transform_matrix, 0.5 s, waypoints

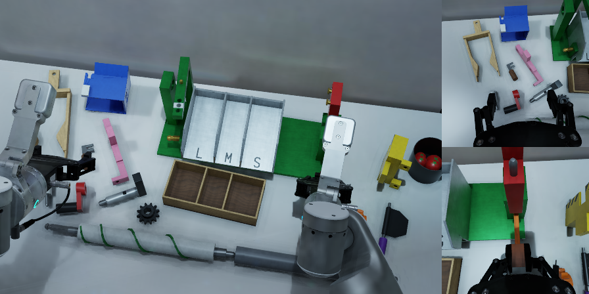R 607 -111 68, 71 -5 -71, -3 -100 4, 16. L 526 294 186, 71 1 -71, 1 -100 0, 71. Camera 103 -15 1043, 48 8 -87, 15 -99 0
right matrix: 0.709 -0.030 0.705 0.607 0.010 -0.999 -0.052 -0.111 0.706 0.044 -0.707 0.068; gripper: 0.016
left matrix: 0.707 0.007 0.707 0.526 0.005 -1.000 0.006 0.294 0.707 -0.001 -0.707 0.186; gripper: 0.071

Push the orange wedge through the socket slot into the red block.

right matrix: 0.709 -0.038 0.704 0.620 0.004 -0.998 -0.058 -0.112 0.705 0.044 -0.708 0.068; gripper: 0.000
left matrix: 0.707 0.006 0.707 0.526 0.003 -1.000 0.006 0.294 0.707 -0.002 -0.707 0.186
